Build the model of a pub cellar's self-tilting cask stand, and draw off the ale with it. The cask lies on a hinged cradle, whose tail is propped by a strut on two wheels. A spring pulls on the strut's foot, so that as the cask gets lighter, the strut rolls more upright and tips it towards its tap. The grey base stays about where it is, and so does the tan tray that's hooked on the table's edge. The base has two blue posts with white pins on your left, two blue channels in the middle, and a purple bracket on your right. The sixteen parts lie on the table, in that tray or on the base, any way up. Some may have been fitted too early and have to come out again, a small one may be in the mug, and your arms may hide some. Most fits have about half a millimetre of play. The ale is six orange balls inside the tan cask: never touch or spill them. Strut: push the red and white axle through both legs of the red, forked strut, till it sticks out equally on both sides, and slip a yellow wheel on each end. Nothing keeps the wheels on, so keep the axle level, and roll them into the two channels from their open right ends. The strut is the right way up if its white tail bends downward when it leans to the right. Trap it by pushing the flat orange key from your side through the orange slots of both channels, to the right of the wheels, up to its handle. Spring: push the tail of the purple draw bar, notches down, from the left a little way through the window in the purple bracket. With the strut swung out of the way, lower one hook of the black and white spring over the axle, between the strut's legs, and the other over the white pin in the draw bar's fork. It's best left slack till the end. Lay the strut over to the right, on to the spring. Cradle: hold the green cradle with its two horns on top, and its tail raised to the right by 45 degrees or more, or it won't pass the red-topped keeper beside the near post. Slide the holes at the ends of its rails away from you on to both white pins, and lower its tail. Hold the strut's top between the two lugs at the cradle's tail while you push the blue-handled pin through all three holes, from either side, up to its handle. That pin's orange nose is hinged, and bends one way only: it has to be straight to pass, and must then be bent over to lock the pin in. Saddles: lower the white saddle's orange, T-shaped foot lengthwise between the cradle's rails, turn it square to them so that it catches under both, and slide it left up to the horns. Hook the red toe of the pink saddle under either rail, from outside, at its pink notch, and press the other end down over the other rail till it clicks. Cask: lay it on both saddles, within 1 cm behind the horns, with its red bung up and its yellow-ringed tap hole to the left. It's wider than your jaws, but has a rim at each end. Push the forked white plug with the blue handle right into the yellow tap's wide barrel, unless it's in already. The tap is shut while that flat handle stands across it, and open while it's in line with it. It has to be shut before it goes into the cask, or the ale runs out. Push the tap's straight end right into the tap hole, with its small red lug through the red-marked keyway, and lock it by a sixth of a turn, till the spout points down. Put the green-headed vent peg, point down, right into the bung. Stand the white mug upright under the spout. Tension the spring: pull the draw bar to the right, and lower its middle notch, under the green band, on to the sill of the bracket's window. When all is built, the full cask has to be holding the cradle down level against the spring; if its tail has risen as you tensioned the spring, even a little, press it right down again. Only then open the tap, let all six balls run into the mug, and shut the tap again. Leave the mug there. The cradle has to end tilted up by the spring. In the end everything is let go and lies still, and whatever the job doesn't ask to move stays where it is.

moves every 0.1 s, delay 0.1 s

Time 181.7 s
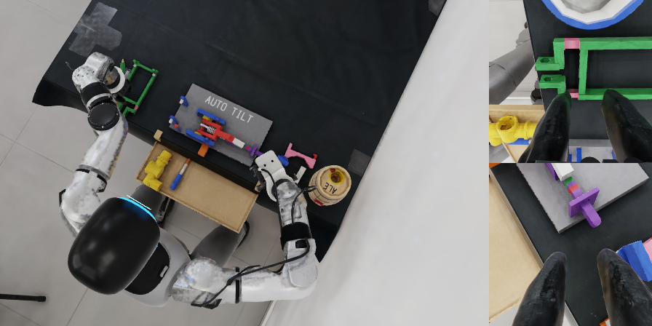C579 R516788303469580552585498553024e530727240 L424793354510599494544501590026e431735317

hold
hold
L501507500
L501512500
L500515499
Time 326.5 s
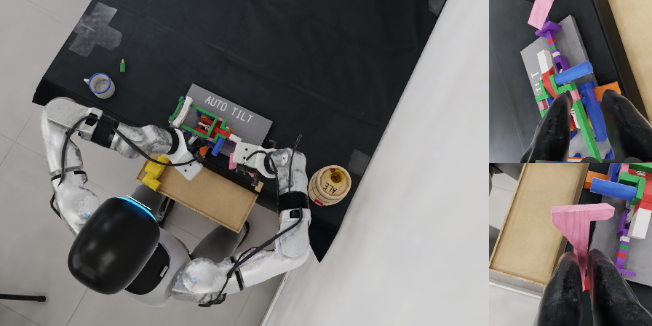C579 R500782303441580511519501598008e527728255 L479777313559581507435552445025e412721318

R479518488501497507493 L503501484505513498500
R481521487501498506493 L504501484505514498500
R484520487500498506493 L504501486504513498500
R489511493501498503493 L504501483505515498500
R494504498 L503501481506517498500
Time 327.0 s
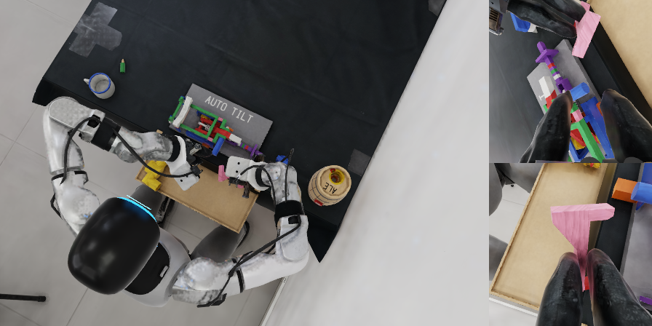C579 R494789299435575510517501599008e527733252 L481777308562578501428558460025e413721318

R496502498 L504501479506518497500e503505501
R496502497 L503502481505516498500e502506501
R496502497 L503502484505513498500
R497502498 L502500489503509498500
R498501499 L500501490502507499500
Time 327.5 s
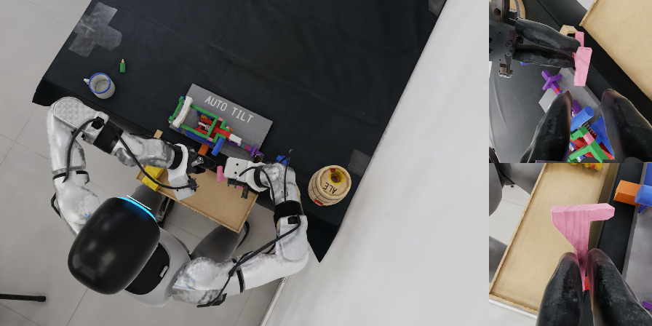C579 R494789298434575510516501599008e527733252 L483777301565576494425563480025e414722318

R498500499 L500502491502507500500
L500502492502507500500
L500502491502507499500
L500502493502506499500
L500501492502506499500
